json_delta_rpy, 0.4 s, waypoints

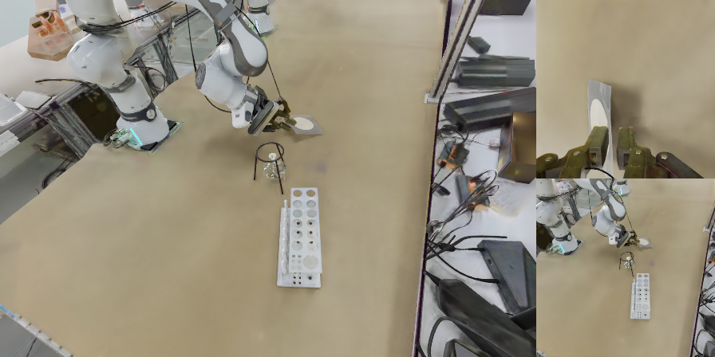R 529 170 42, 49 49 -72, -52 -51 -69, 10. Camera 841 -532 641, -35 56 -75, 90 41 -12

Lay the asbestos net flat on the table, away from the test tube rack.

{"arm": {"position": {"x": -21.2, "y": -21.8, "z": -2.5}, "rotation": {"roll": 0.2, "pitch": -0.4, "yaw": 0.0}, "grip": 0.24}}
